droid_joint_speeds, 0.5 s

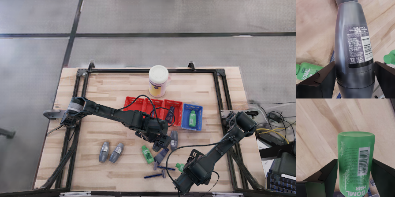R joints 43 117 95 -69 0 -107, -263 -179 94, 1 0 -100, -87 50 -1, 38. L joints -11 121 103 -45 10 -73, -135 -38 134, -26 -42 -87, -45 -75 49, 44. Camera -302 3 1050, 41 1 -91, 0 -100 -1

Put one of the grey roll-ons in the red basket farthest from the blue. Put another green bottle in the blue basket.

[0.00, -0.01, -0.02, 0.00, 0.00, 0.00, 0.71, 0.18, -0.05, -0.08, -0.27, -0.10, -0.01, 0.63]
